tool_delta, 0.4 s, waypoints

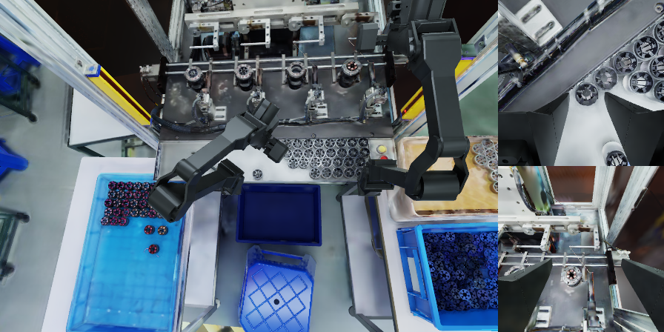R 296 606 528, 0 64 76, 100 1 -1, 86. L -37 847 332, 19 95 24, 77 0 -64, 44. Camera 1022, -10 95 28, 99 11 0

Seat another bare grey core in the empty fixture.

R500500500500500500500 L494500516499500500501
